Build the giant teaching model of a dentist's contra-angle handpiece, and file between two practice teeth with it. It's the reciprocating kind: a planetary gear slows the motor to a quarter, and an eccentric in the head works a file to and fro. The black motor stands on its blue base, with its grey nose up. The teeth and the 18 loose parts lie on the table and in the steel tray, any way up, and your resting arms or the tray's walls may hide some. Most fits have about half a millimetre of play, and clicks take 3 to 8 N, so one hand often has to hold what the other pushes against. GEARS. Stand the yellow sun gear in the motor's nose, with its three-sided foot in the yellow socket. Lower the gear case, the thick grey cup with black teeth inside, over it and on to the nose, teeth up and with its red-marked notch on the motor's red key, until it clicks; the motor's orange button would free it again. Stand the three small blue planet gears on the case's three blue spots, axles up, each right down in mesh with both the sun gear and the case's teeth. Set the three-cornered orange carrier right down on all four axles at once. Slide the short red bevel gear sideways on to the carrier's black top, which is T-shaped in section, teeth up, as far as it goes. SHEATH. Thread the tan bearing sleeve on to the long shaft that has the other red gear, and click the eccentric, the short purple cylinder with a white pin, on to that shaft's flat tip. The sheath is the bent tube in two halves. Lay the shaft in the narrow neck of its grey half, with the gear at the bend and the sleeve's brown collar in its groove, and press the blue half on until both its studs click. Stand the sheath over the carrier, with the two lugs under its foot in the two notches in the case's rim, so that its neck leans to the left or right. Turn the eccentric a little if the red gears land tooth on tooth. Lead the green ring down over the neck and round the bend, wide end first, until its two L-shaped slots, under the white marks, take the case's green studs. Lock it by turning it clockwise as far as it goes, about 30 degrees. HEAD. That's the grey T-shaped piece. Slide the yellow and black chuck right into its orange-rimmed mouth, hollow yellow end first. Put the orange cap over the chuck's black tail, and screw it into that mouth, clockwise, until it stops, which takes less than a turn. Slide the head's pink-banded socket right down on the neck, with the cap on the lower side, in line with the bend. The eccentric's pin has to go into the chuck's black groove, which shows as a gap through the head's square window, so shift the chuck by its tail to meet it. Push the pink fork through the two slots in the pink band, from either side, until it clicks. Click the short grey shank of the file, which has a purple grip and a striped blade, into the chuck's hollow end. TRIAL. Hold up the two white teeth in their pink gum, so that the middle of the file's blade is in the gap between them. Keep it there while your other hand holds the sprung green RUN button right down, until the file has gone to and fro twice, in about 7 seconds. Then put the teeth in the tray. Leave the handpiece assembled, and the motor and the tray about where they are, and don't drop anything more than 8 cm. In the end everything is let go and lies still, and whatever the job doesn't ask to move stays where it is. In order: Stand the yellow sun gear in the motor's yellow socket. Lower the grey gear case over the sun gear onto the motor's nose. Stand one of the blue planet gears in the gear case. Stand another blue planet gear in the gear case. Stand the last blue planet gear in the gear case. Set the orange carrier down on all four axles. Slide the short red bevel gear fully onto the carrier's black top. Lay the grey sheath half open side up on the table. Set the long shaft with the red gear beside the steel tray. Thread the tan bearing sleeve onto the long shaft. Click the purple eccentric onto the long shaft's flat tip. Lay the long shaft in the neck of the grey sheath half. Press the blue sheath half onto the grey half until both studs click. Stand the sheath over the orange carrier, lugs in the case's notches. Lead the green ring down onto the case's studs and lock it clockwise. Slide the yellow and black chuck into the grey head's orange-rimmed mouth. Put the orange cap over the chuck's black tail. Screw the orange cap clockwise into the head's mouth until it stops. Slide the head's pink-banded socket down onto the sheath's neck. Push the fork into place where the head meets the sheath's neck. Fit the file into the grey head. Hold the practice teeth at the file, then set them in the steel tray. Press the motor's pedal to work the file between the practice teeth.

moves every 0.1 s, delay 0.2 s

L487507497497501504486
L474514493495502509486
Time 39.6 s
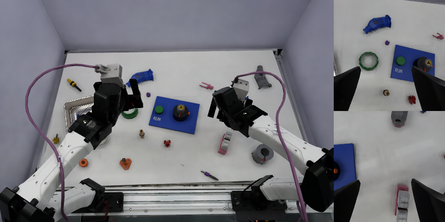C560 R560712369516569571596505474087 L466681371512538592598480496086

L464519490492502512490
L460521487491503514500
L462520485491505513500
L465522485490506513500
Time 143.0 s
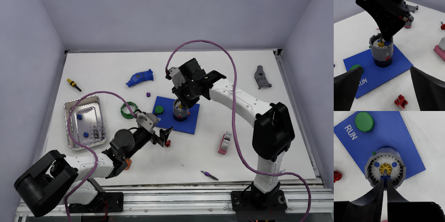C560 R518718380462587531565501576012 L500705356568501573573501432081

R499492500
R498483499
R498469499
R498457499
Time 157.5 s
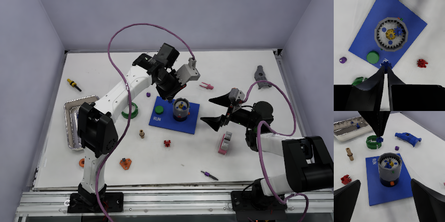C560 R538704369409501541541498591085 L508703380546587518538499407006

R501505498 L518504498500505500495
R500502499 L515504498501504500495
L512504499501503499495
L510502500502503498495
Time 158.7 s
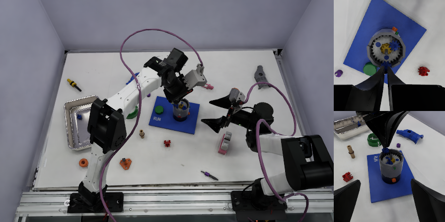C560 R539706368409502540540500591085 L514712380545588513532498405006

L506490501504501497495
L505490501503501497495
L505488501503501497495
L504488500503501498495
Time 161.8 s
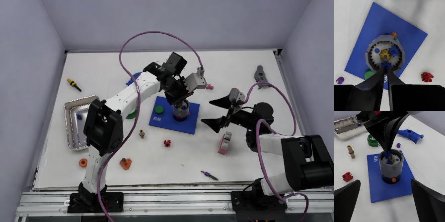C560 R539706368409502540541500591085 L515714380550585516529501404006

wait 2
L499500501
L500502501499499500495
L500503501
L500504500
L501505500
L500506500
L500506500
L500505500
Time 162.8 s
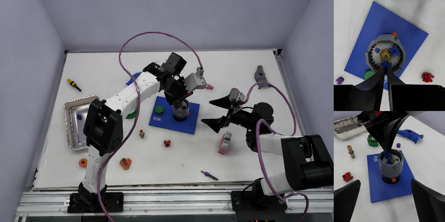C560 R539706368409502540541500591085 L515715380550585516529501404006

L500504500
L500504499
L500504499
L500503499
L501502500
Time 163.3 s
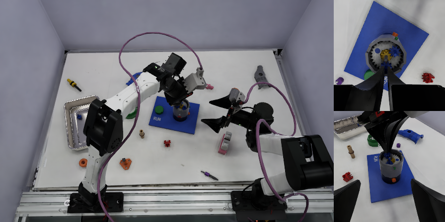C560 R539706368409502541541500591085 L515715380550585516529501404006

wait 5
L501504500
L500506500
L500506500
L500506500
L500506499
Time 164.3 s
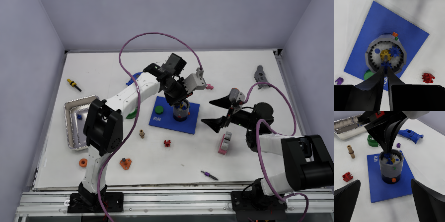C560 R539706368409502541541500591085 L515715380550585516529501404006

L500505499
L500505499
L500505499
L500505500
L500504500
L500503500
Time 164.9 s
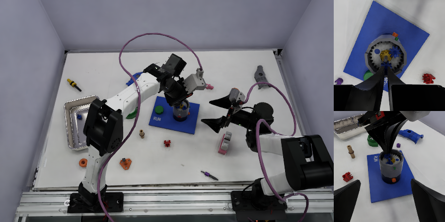C560 R539706368409502541541500591085 L515716380550585516529501404006

L500503499
L500503500
L499503500
hold
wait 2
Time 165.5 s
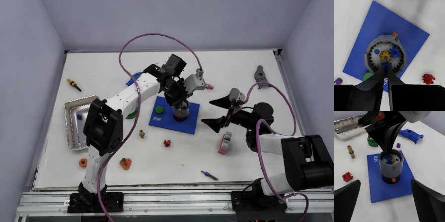C560 R539706368409502541541500591085 L515716380550585516529500404006

L500501499500500500515
L500502499500500500515
L500501499500500500513
hold
L501489500
L502481498
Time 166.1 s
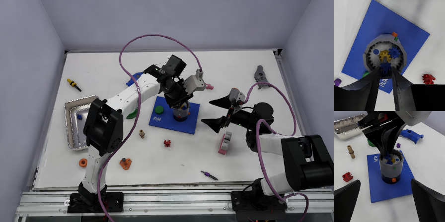C560 R539706368409502541541500591085 L515717380550586515529500404020

L501467498
L501454499
L500462499
L498479496
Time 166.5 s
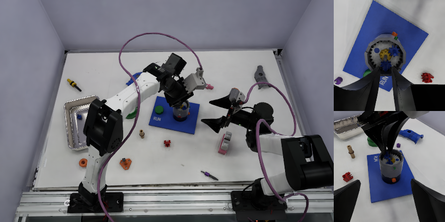C560 R539706368409502541541500591085 L515713381550585516530501405020

L495497492496501503500
L496501493496501503500
L498498496498501502500
L499495498
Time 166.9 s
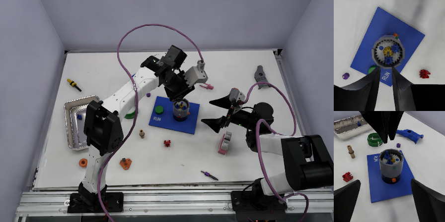C560 R539706368409502541541500591085 L515707381551585517530501405020

L500493499
L500495499
L501497499
L501498500
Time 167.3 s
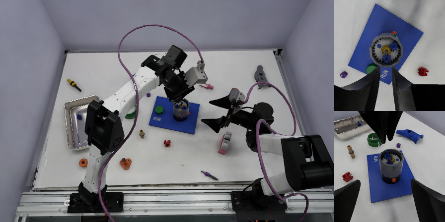C560 R539706368409502541541500591085 L515706380550586515530500405020

L501498500
hold
hold
hold
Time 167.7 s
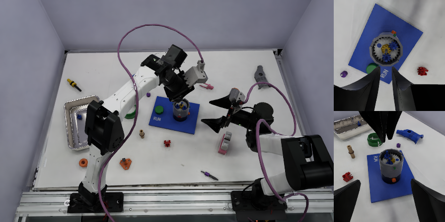C560 R539706368409502541541500591085 L515706380550586515530500405020

L486502501501495500539
L471505501501490500539
L457507502501485499528
L462498505503485498500
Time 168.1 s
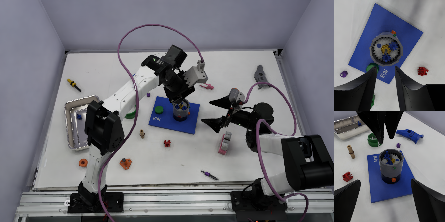C560 R539706368409502541541500591085 L514707379549586515530499405044

L461492512506483497500
L462494512506482497500
L456502507504480498500
L451504506504478498500
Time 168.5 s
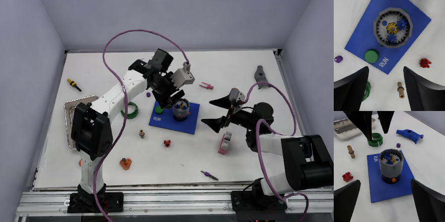C560 R539706368409502541541500591085 L503709379547586519541498409058

L449502509505476498500
L454501509505478498500
L455500510505477498500
L453503509505477498500
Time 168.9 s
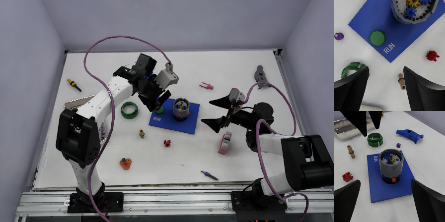C560 R539706368409502541541500591085 L489711378543586528556498417058

L455505506504478499500
L453504506504477499500
L453503506505477499500
L457504506505479499500
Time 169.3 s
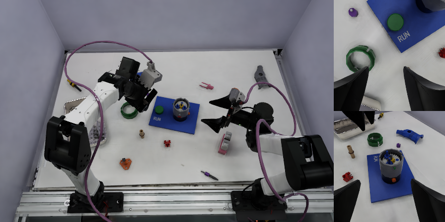C560 R539706368409502541541500591085 L476713379538585537571499429058

L454505505505477499500
L454505506505476499500
L459505505504478499500
L455504505505477499500
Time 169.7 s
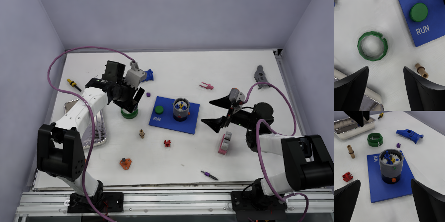C560 R539706368409502541541500591085 L463714379531584545583499444058

L454504505505477499500
L459505503505479499500
L455504504505477499500
L455505504505477499500
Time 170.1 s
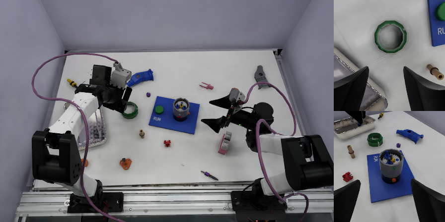C560 R539706368409502541541500591085 L451716379523583551592499461058

L459505503505479500500
L455505502505477500500
L454505502505477500500
L459504502505479500500
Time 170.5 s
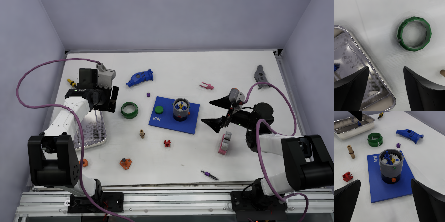C560 R539706368409502541541500591085 L439718379514581556598499478058

L455504502505477500500
L454505501506476500500
L458505500505479500500
L455505500506478500500
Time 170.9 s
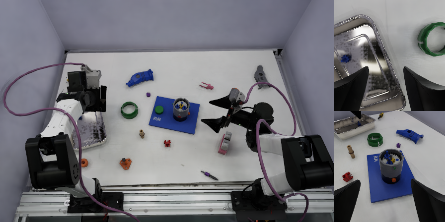C560 R539706368409502541541500591085 L428720380504580560600498496058

L457504501506479500500
L466504501505482501500
L468505500504483501500
L472507500504485501500
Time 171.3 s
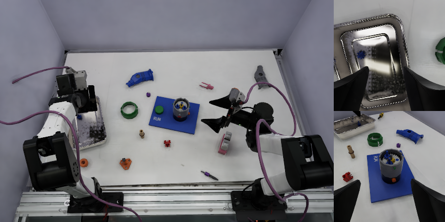C560 R539706368409502541541500591085 L416721379494578562599497514058

L473509499503486500500
L473510498502487500500
L477510498501488500500
L480510498501489500500
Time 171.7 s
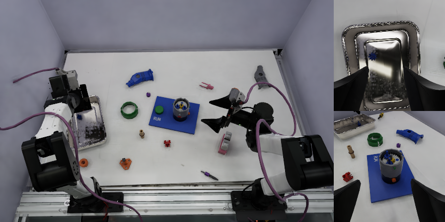C560 R539706368409502541541500591085 L410720380487576564597496524058

L482509498501490501500
L482509498501490501500
L482509498501491501500
L482509497501491501500
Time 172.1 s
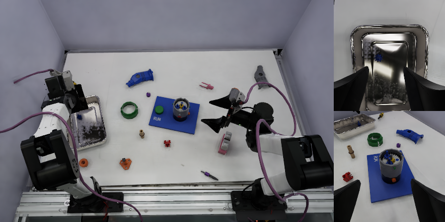C560 R539706368409502541541500591085 L406721380484576564595495530058

L484509497501491501500
L487508497501492501500
L490509497500493501500
L491509497500494501500
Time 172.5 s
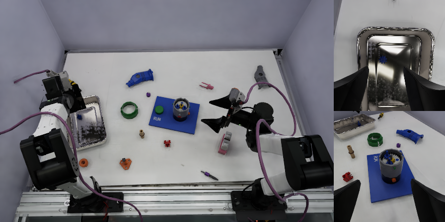C560 R539706368409502541541500591085 L403721380481575564594495533058

L491510496500494501500
L492509496500495501500
L493508496500495500500
L495504498500497500500
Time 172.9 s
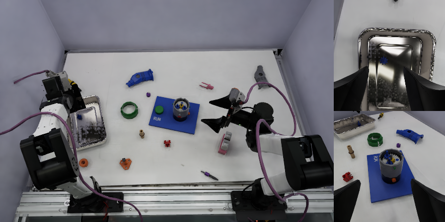C560 R539706368409502541541500591085 L403722380480575564594495535058

L497501501
hold
hold
hold
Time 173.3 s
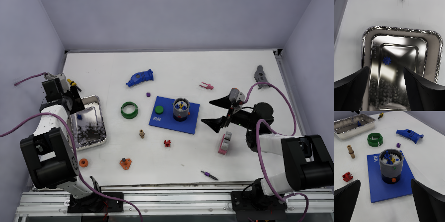C560 R539706368409502541541500591085 L401723379477574563592496538058

hold
L502511500499500500469
L503520501498500500469
L503523501498500500478
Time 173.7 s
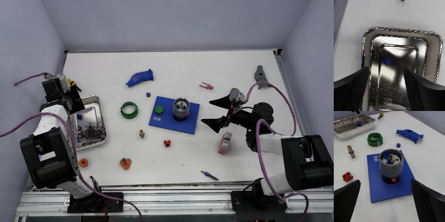C560 R539706368409502541541500591085 L401723379477574563592496538054

L502522501
L502515504
L501510505
L502509506
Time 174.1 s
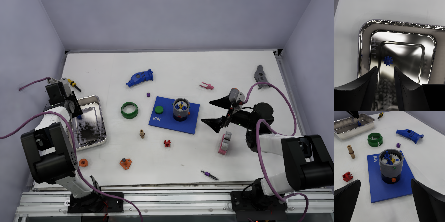C560 R539706368409502541541500591085 L401731378477577560592496540028

L502508505
L502507504
L503505504
L503505503
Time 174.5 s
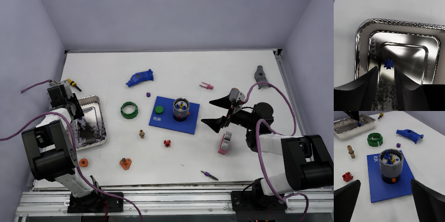C560 R539706368409502541541500591085 L401735379477576561592496540028

L503506503
L503505503
L503503502
L503500503
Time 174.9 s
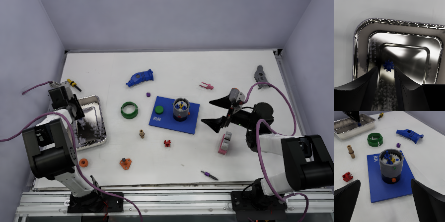C560 R539706368409502541541500591085 L401737379477576561592496540028

L503499502
L503499502
L503500501
L503500501
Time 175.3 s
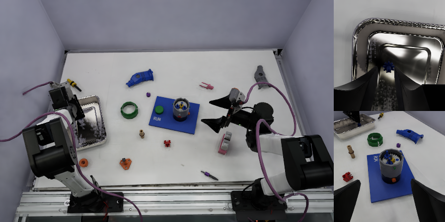C560 R539706368409502541541500591085 L401737379477576561592496540028

L503500501
L503500501
L502500501
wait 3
L500500500499500500472
L500500500499500500472
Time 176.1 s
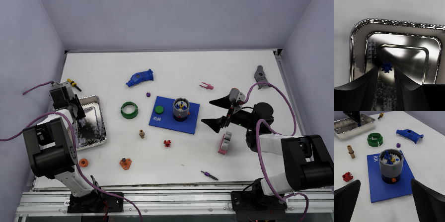C560 R539706368409502541541500591085 L401737379477575562592496539028

L500500500500500500483
L500500500500500500495
L500500500500500500495
L500500500500500500495
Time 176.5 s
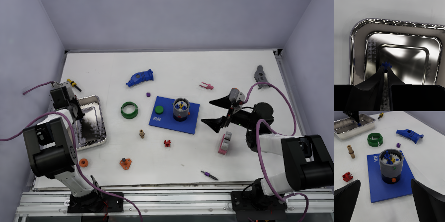C560 R539706368409502541541500591085 L401737379477575561592496539006

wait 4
L500490500
L499480499
L508463499499500500495
L517446500499501500495
L528442504501503501495
L536449503501505500495
L539464497498505499495
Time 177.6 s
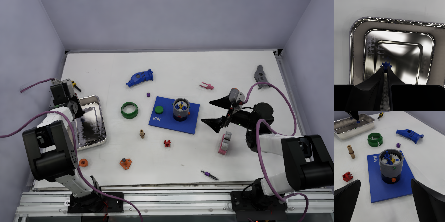C560 R539706368409502541541500591085 L404730380478577560593497538006

L527480493497503499495
L526480495498503499495
L529477497500504500495
L537471501501506500495
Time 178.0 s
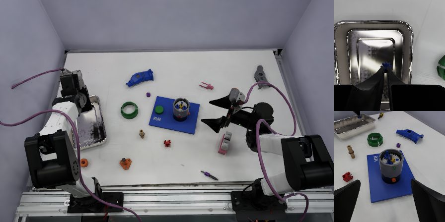C560 R539706368409502541541500591085 L416722381483577561595497531006

L529472502502505500495
L528472502503505500495
L528475501502504500495
L538474501502507501495
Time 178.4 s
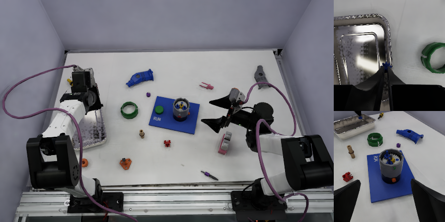C560 R539706368409502541541500591085 L427719381488579561597497523006

L529475502503505500495
L528476502503505500495
L528477501502504500495
L538475503502506500495
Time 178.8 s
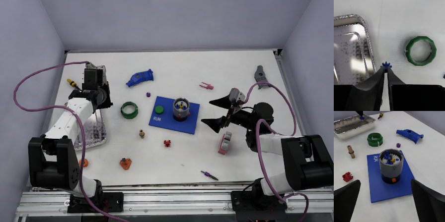C560 R539706368409502541541500591085 L438716381493579561599498515006

L530477503502505500495
L529482503501504500495
L529488501500504501495
L538488502500506501495
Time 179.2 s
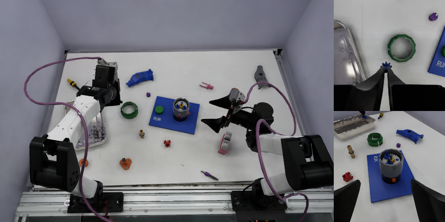C560 R539706368409502541541500591085 L449710382498577563600497507006

L529488502500505500495
L528486503501504500495
L529486503501503500495
L539485503501505501495
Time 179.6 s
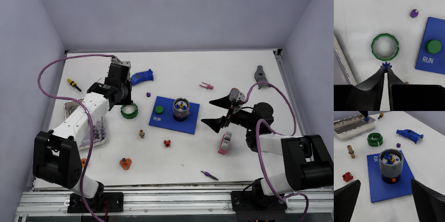C560 R539706368409502541541500591085 L460709382503578563600498499006

L531487502500504500495
L529488503500503500495
L528488502500502501495
L538486503501504501495
